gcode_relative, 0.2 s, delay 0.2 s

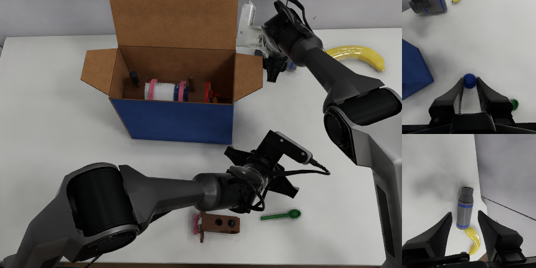R 542 -154 63, 41 -8 -91, 89 -20 42, 54. L 265 -123 43, 48 -32 -82, -57 -82 -1, 27. Camera -11 -21 851, 40 5 -92, 1 -100 -5

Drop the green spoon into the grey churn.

T1 G91 G1 X0.2 Y0.0 Z-0.4 A0.0 B0.0 C0.0 S54.4
T2 G91 G1 X-14.9 Y1.6 Z5.6 A2.1 B1.8 C-6.5 S27.5
